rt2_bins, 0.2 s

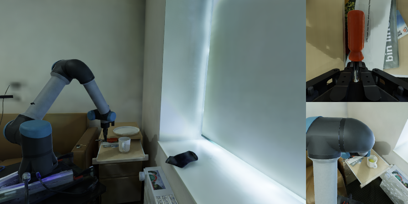R 553 251 28, 5 6 -100, -63 -77 -8, 7. Camera -222 -850 523, 79 60 -13, 61 -79 2

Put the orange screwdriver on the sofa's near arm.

0 127 127 145 128 128 128 254
